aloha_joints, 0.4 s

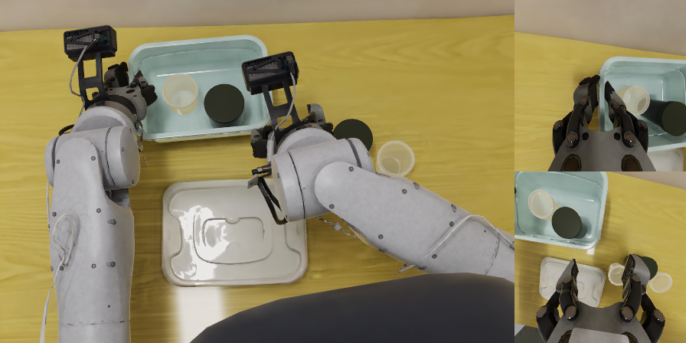R joints -47 -70 34 -100 -67 50 77, 460 -46 121, 53 7 -85, 13 -99 0, 82. L joints 64 -95 -87 -76 84 2 -47, 585 171 71, 71 -13 -69, -3 -99 15, 8. Camera 186 29 1008, 24 -3 -97, -13 -99 0
[1.118, -1.657, -1.518, -1.325, 1.464, 0.030, -0.814, 0.07, -0.828, -1.226, 0.588, -1.740, -1.166, 0.867, 1.353, 0.68]

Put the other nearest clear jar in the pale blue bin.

[1.118, -1.657, -1.518, -1.325, 1.464, 0.030, -0.814, 0.00, -1.032, -1.118, 0.677, -1.944, -1.315, 0.908, 1.354, 0.72]
